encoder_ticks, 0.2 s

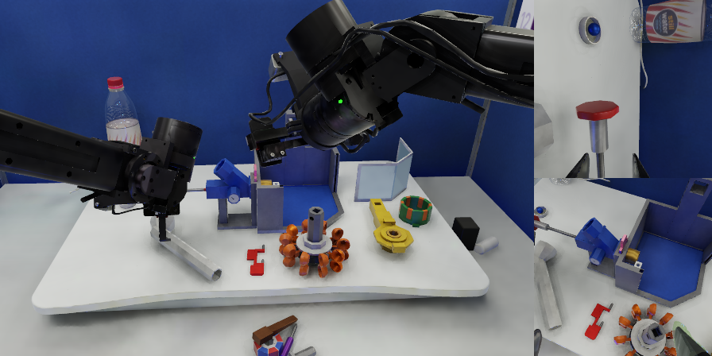R joints 53 79 84 -44 27 19, 300 -41 237, 75 28 -60, 35 -94 1, 81. L joints -29 94 59 -1 -41 -106, 434 171 104, 85 23 -47, 49 -1 87, 28. Camera -209 29 465, 88 -6 -48, -7 -100 0
2657,2950,3003,1548,2359,2263,81,1719,3114,2724,2038,1580,836,28

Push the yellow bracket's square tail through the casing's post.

2627,2909,2923,1599,2348,2259,82,1705,3097,2730,1995,1564,820,29
